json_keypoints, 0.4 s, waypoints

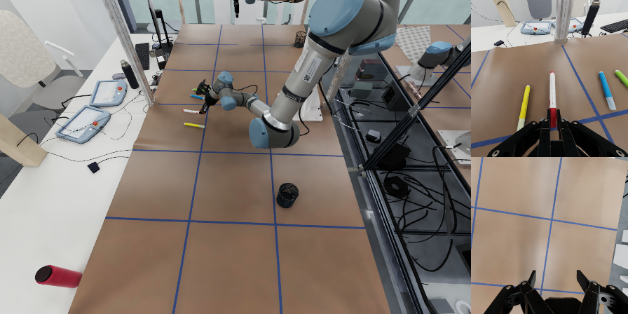R 433 -815 233, -1 -7 -100, 13 -99 6, 87. L 626 112 52, 54 -8 -84, -19 -98 -3, 15. Camera 373 1121 989, 3 -58 -81, -100 -3 -1
{"right": {"points": [434.9, -807.1, 352.9, 426.2, -762.2, 229.7, 440.3, -868.0, 236.6]}, "left": {"points": [560.8, 122.3, 152.8, 622.4, 95.3, 52.0, 629.0, 129.3, 52.8]}}

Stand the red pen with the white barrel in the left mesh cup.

{"right": {"points": [434.9, -807.1, 352.9, 426.2, -761.9, 229.7, 440.4, -868.3, 236.6]}, "left": {"points": [511.6, 263.2, 227.5, 543.0, 263.2, 111.2, 549.5, 282.1, 114.7]}}
